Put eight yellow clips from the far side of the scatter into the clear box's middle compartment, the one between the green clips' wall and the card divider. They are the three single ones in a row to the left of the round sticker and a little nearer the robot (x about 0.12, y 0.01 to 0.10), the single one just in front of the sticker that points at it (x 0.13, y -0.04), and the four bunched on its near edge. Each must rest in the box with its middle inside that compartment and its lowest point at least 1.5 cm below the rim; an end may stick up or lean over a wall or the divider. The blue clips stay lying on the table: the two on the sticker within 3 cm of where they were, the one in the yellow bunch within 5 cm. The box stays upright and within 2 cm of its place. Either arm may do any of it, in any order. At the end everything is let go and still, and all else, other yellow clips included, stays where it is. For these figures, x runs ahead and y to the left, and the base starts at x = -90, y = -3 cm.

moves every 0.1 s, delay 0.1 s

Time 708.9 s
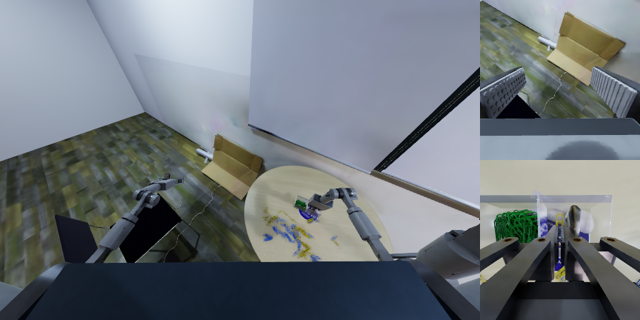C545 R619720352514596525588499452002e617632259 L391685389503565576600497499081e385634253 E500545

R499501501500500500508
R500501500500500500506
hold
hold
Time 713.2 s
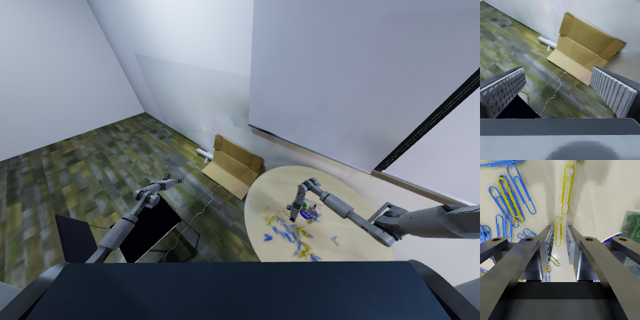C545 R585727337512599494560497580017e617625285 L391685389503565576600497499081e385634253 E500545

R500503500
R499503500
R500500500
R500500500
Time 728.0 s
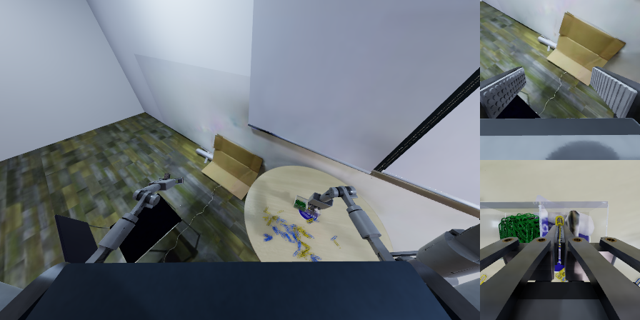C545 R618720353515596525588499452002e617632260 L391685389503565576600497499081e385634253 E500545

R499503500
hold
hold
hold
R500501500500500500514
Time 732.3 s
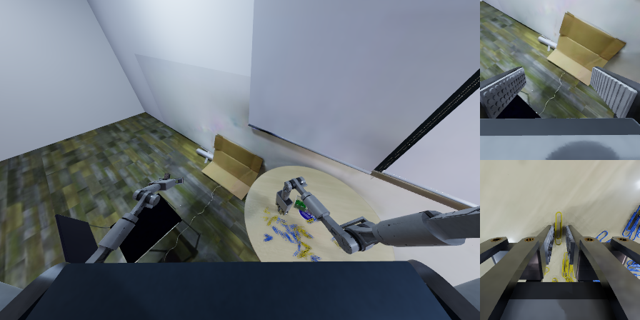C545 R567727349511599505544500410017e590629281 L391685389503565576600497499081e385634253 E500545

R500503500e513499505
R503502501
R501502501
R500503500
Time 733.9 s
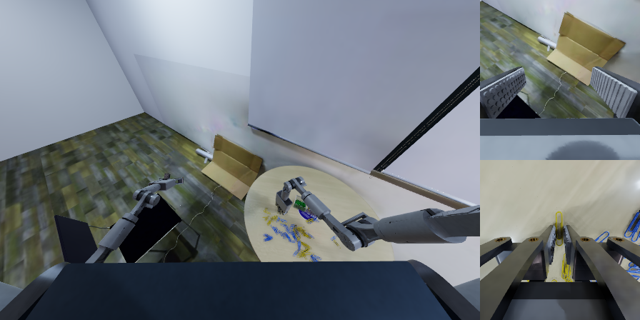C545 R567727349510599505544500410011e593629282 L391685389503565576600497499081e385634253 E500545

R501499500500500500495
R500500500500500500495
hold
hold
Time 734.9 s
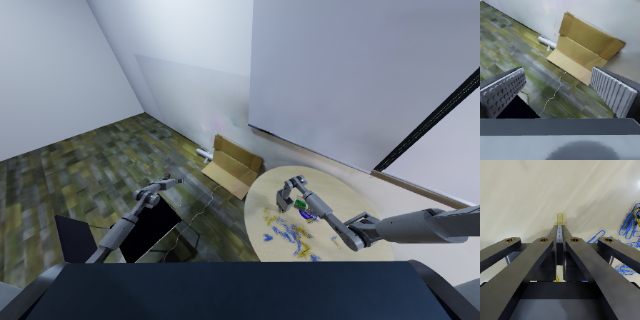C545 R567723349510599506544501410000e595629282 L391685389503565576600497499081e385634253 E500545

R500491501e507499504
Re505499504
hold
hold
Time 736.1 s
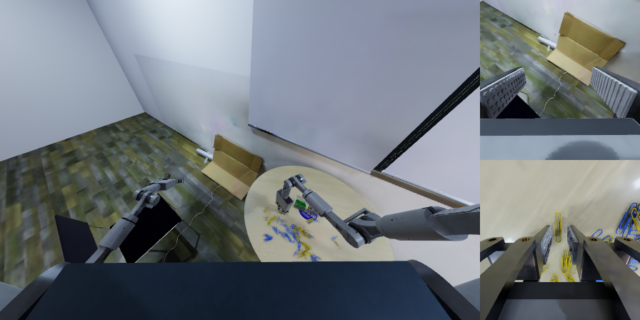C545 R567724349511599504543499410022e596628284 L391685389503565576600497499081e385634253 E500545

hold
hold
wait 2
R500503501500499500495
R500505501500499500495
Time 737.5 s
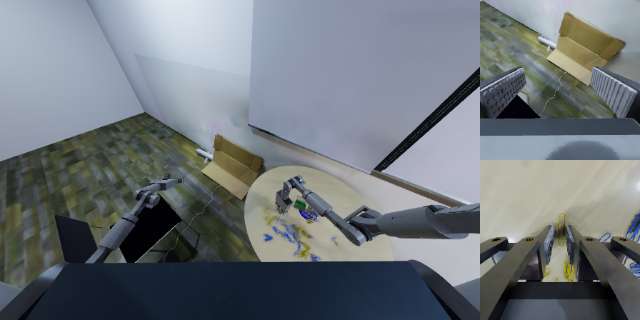C545 R567727350510599507545501411017e597627286 L391685389503565576600497499081e385634253 E500545

R500502500
R500502500
R499503500
R500503500e505498505
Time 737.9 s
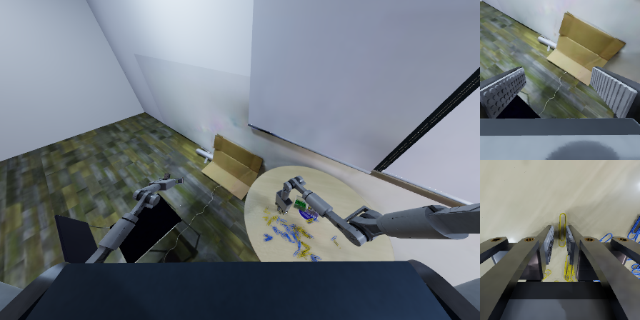C545 R567727350511599507545501411017e598627286 L391685389503565576600497499081e385634253 E500545

R500500500
R500500500
R500500499
R500499499
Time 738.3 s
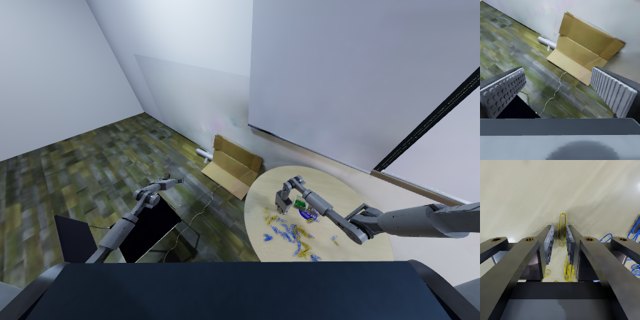C545 R567727350511599507545501411017e599626287 L391685389503565576600497499081e385634253 E500545

hold
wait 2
R500502501
R499503500
R499502500500500500495
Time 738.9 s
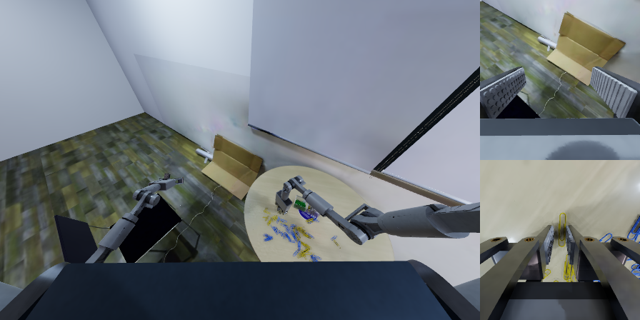C545 R567727350511599507545501411017e599627287 L391685389503565576600497499081e385634253 E500545

R500501500500500500495
R500501500500500500495
R500501498500499500495
R499499499500500500495
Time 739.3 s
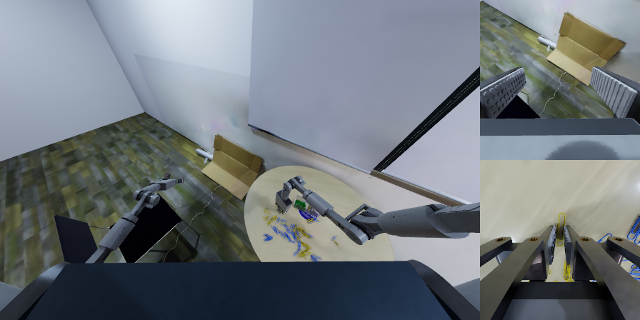C545 R567727350510599507546502411011e599627287 L391685389503565576600497499081e385634253 E500545

R500500499500500500495
R499500500500500500495
hold
hold
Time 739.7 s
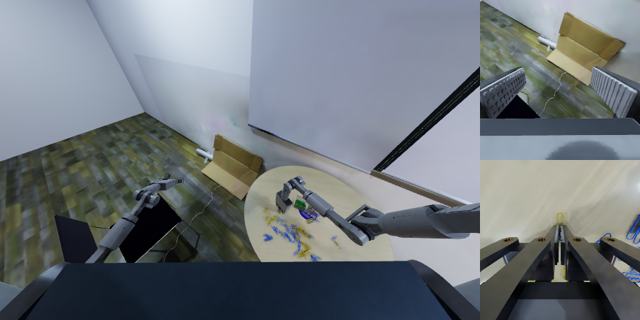C545 R567727350510599507545502411002e599627286 L391685389503565576600497499081e385634253 E500545

hold
R500500500500500500509
R500493500
R500486500
R500483501
R500484501
R500491502
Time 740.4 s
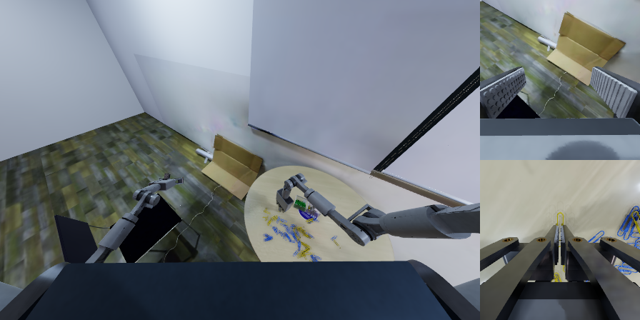C545 R567721350510599507545502411002e601627286 L391685389503565576600497499081e385634253 E500545

R500498501
hold
hold
R500494500
R501487500
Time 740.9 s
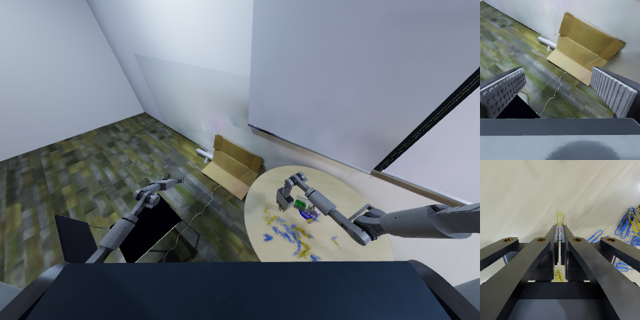C545 R567719350511599507545502411002e603627286 L391685389503565576600497499081e385634253 E500545

R514480497501493498500
R526475495503488497500
R543482491504482495500
R553489488505478493500
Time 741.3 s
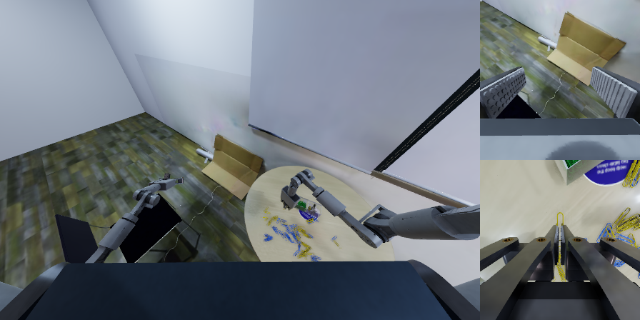C545 R576709349512598514560504420002e615625282 L391685389503565576600497499081e385634253 E500545

R561495489506477492500
R564499492506476493500
R564501501504480493500e553481477
R563501510503484493500e543480484
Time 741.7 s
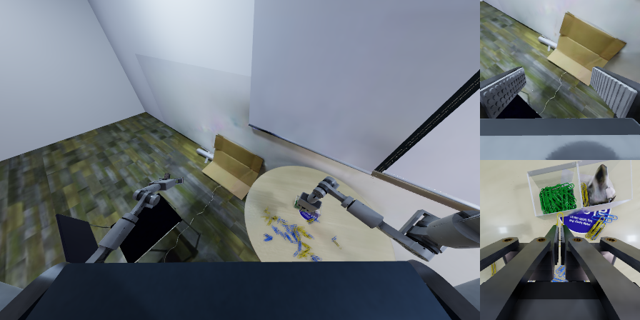C545 R603709345517595526584500445002e638620274 L391685390503565576600497499081e385634253 E500545

R544502516502491497500
R530503518501497498500
R516509513
R506515505
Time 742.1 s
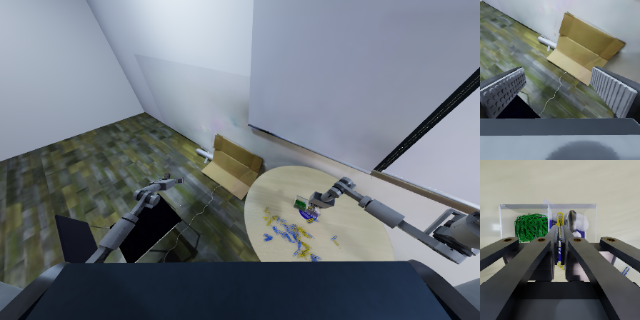C545 R617710353517594530588499453002e647615273 L391685389503565576600497499081e385634253 E500545

R501519501
R500520500
R500518499
R500515499
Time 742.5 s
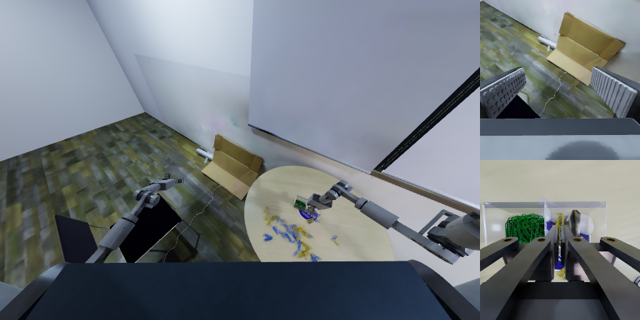C545 R617718353517594529588499453002e644617273 L391685389503565576600497499081e385634253 E500545

R499509499
R499503500
hold
hold
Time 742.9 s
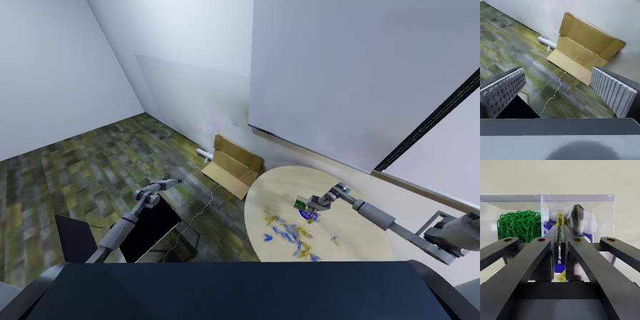C545 R617720353517594529588499453002e643618272 L391685389503565576600497499081e385634253 E500545

hold
hold
R500501500500500500514
R499501500500500500508
R500500500500500500505
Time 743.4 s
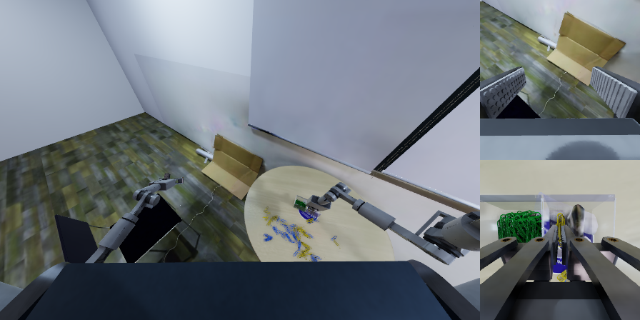C545 R617720353517594529588499453010e643618272 L391685389503565576600497499081e385634253 E500545

R500500500
hold
hold
R500492500
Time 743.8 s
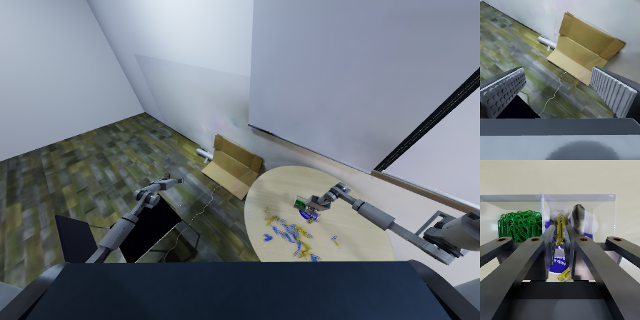C545 R617720353517594529588499453010e643618273 L391685389503565576600497499081e385634253 E500545

R500484500
R500477501
R501473501
R500482494501508500500
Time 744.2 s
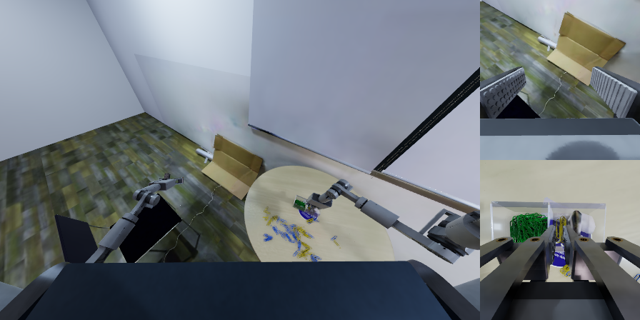C545 R615711353517594530588499453010e644617272 L391685389503565576600497499081e385634253 E500545

R500492487501515500500
R497497477501524500514
R496500470501532499514
R494504469501533500511e460527481
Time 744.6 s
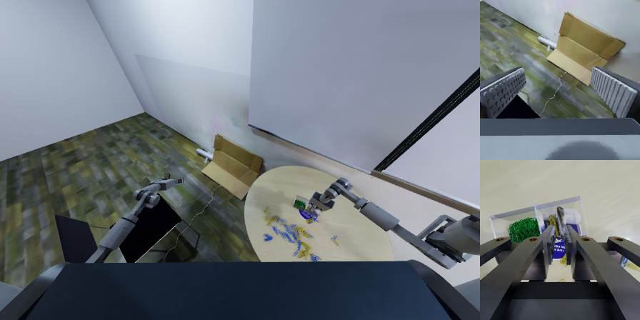C545 R617708346526593525571499429016e641620269 L391685389503565576600497499081e385634253 E500545

R493505469501533500500e458525480
R494516475501525500500
R494526485501516500500
R498529490500508500500
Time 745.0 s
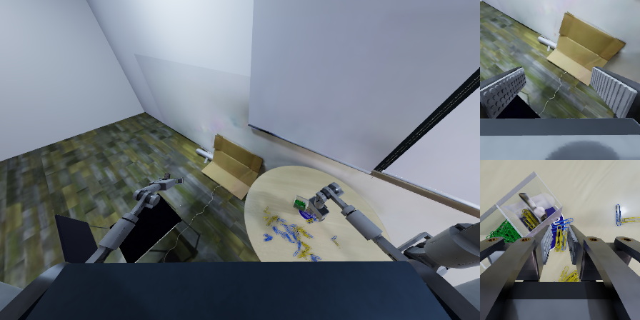C545 R616714334536592512532500405022e626629263 L391685389503565576600497499081e385634253 E500545

R498528497
R499518499
R499509499
R500503500
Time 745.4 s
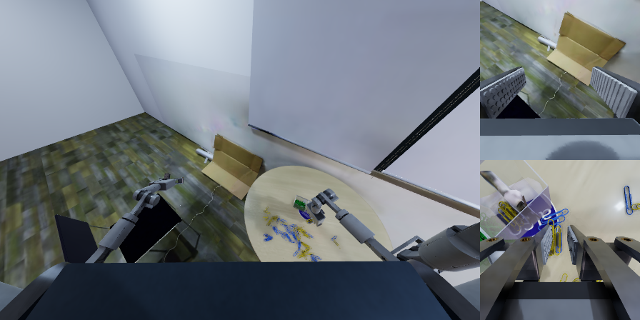C545 R616722332536593511531500405022e622630261 L391685389503565576600497499081e385634253 E500545

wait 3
R500501497499501500500
R500501494498501499500
R501503492497501499500
R501505490496502499500
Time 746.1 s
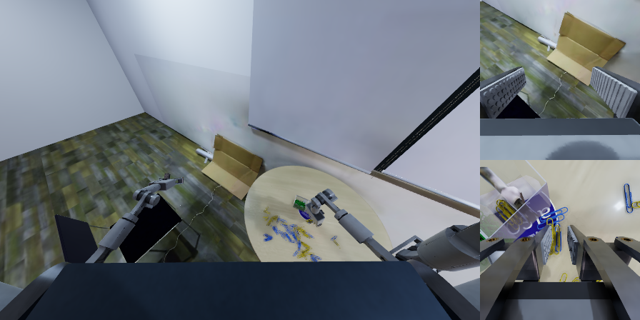C545 R616723331537593509530498405022e621631262 L391685389503565576600497499081e385634253 E500545

R500506493
R499506498
R500505499
R500505499
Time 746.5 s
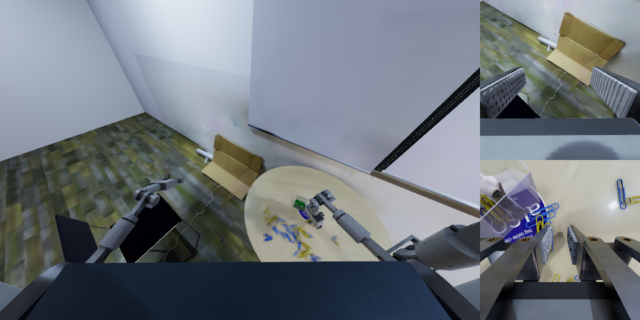C545 R616725328538592506528494404022e620631262 L391685389503565576600497499081e385634253 E500545

R500504499
hold
R502501496
R502500492
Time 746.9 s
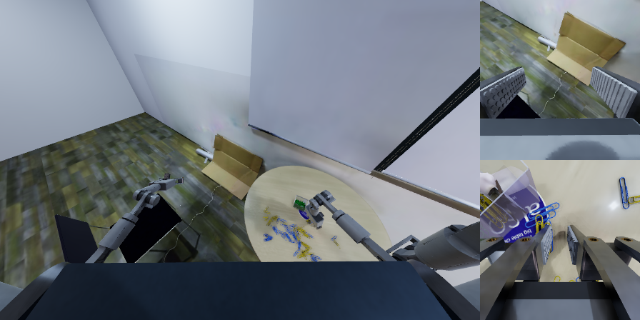C545 R616726328538592506529495404022e620631262 L391685389503565576600497499081e385634253 E500545

R504501488
R504501487
R504501487
R505502487
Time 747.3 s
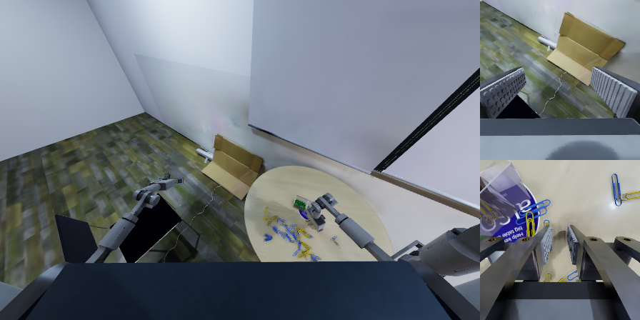C545 R616726324537593507529495404022e621631258 L391685389503565576600497499081e385634253 E500545

R504501490
R503501492
R501497496
R500493498
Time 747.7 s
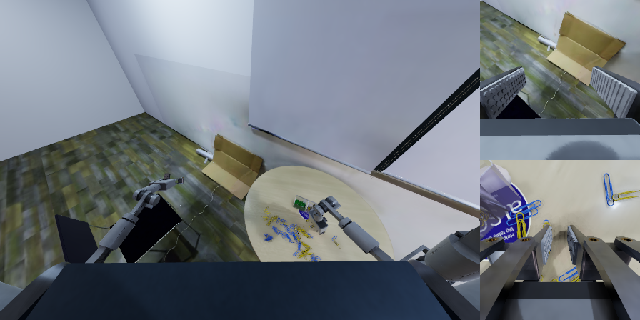C545 R618726321537593507528495404022e624630255 L391685389503565576600497499081e385634253 E500545

R499491501498500506500
R497490504497500512500
R499494508497500519500e523492500
R496501509495500526500e526490503
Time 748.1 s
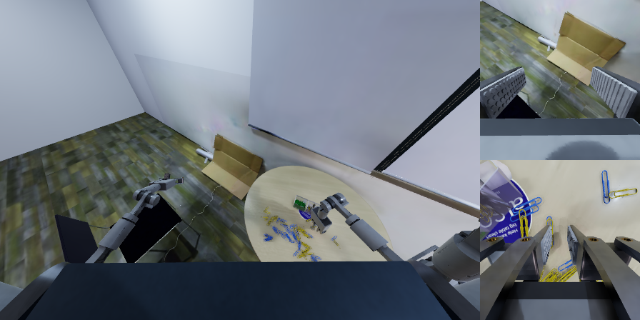C545 R614723321518598502531496405022e629628256 L391685389503565576600497499081e385634253 E500545

R498502508494501525500
R498502506495501521500
R501501505498501511500
R503501502499500503500
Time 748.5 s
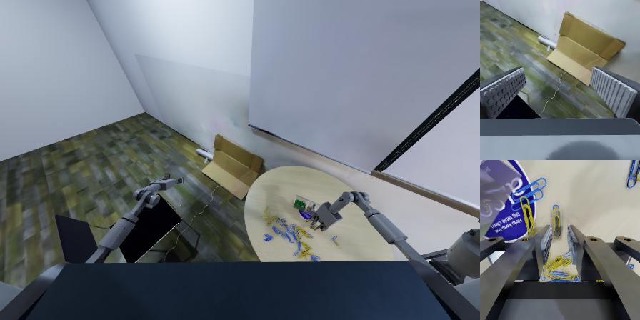C545 R615724323490599495530499405022e637625258 L391685389503565576600497499081e385634253 E500545

hold
hold
hold
hold
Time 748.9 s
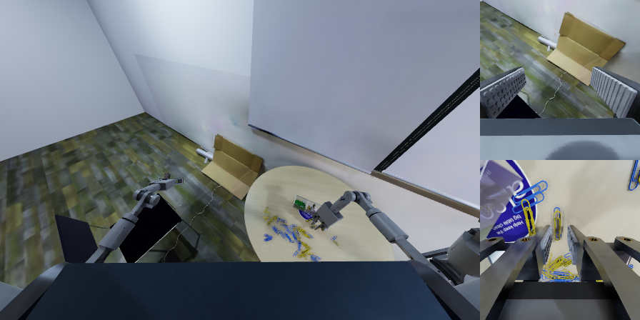C545 R614724324489599495531499405022e637625258 L391685389503565576600497499081e385634253 E500545

R500502501502500496500
R501503502503500492500
R500504501503500490500
R499505501504500489500
R498505501504500489500
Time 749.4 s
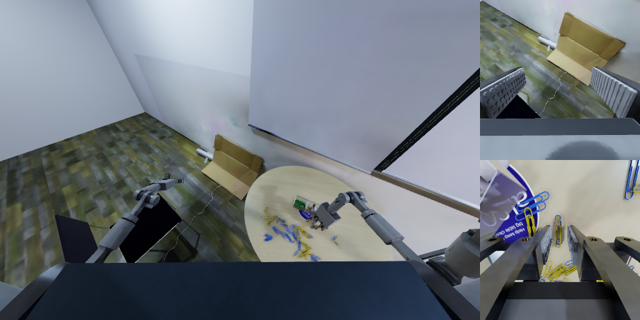C545 R616725325504600500530499405022e634626257 L391685389503565576600497499081e385634253 E500545

R498503501502500494500
R499503501502500495500
R500503501503500492500
R498503500502500495500
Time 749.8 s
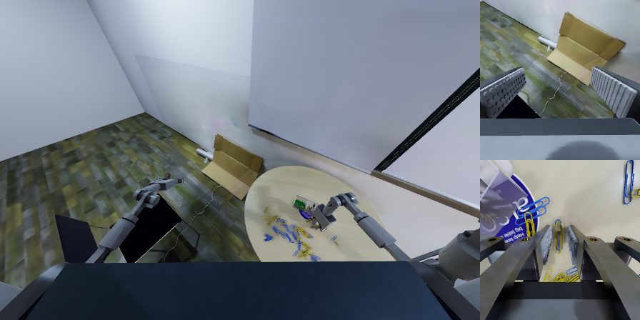C545 R617726325515599504530499405022e631628256 L391685389503565576600497499081e385634253 E500545

R497503500
R500503500
R500503499
R500503499
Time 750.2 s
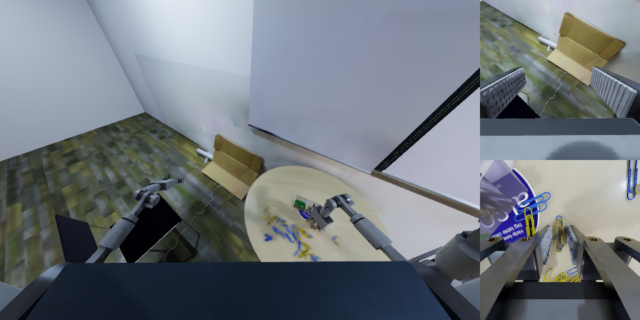C545 R616727325517598505530500405022e629629255 L391685389503565576600497499081e385634253 E500545

R500503500
R500500500
R500500500
R500500500
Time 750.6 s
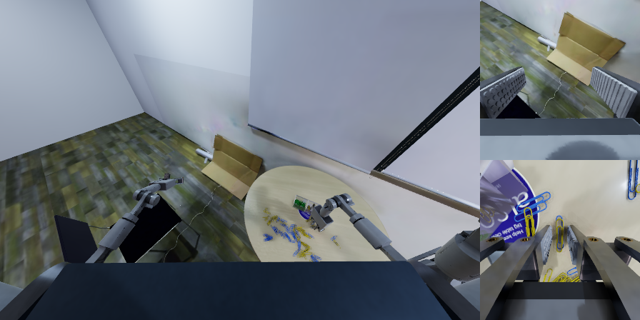C545 R615727325517598505530500405022e628629255 L391685389503565576600497499081e385634253 E500545

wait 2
R500501500
R500502500
R500501500500500500495
R500500501500500500495
R500501501500500500495
R499501500500500500495
R500500500500500500495
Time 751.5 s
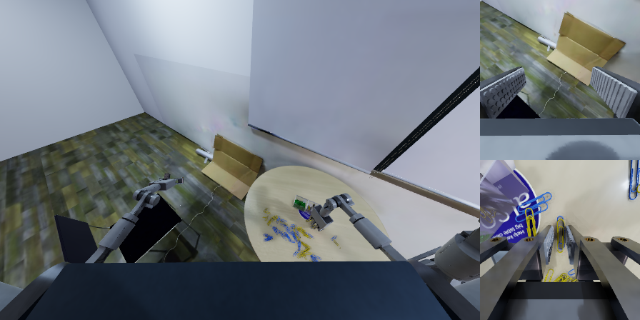C545 R616727326517598505530500405017e628629256 L391685389503565576600497499081e385634253 E500545

R500501500500500500495
R500501500500500500495
R500500501500500500495
R500500500500500500495
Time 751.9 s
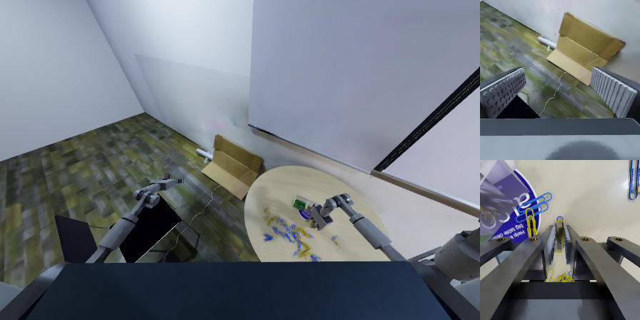C545 R616727326517598505530500405008e628629256 L391685389503565576600497499081e385634253 E500545

R500500500500500500495
R500501501500500500495
R500501500500500500495
R499500500500499500509
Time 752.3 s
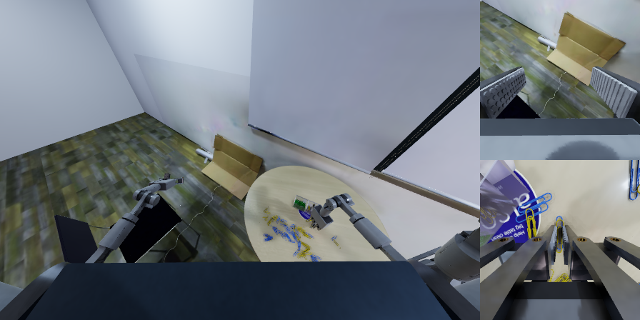C545 R616727326517598505530500405008e628629255 L391685389503565576600497499081e385634253 E500545

hold
R500493500
R500487500
R499485501
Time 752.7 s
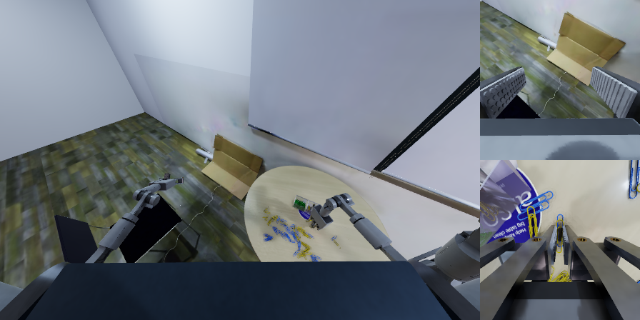C545 R615725326516598506531500405008e629629255 L391685389503565576600497499081e385634253 E500545

R500484501
R500491501
R501498501
hold
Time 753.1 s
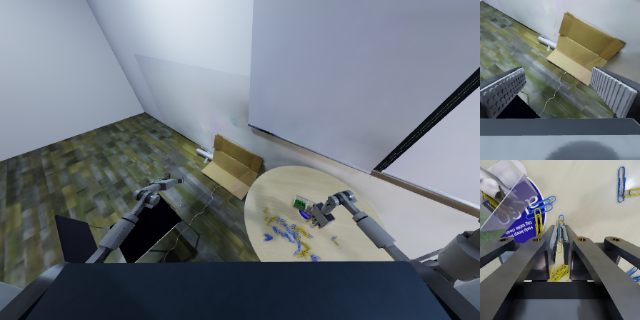C545 R614721326516598506531501405008e630628255 L391685389503565576600497499081e385634253 E500545

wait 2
R500492500
R500484501
R501476513503491496500
R502470523506483493500
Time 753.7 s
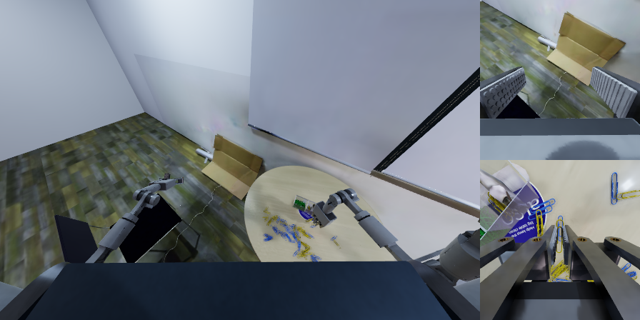C545 R615715327518598508535501406008e633627256 L391685389503565576600497499081e385634253 E500545

R501476535509475491500
R502485542510470488500
R502492541510469487500
R502497540510469488500
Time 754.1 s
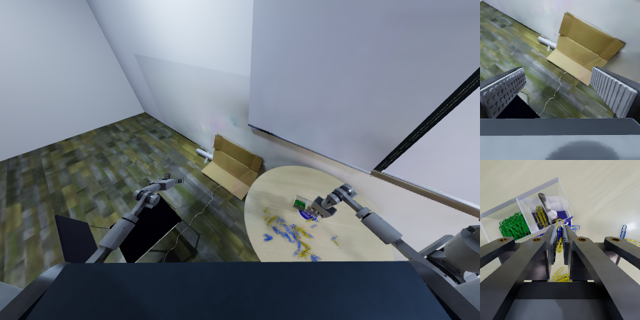C545 R616707344526591531571504430008e639623260 L391685389503565576600497499081e385634253 E500545

R501503532508476491500
R502507522505483492500e505497501
R501513510502491496500
R500518502
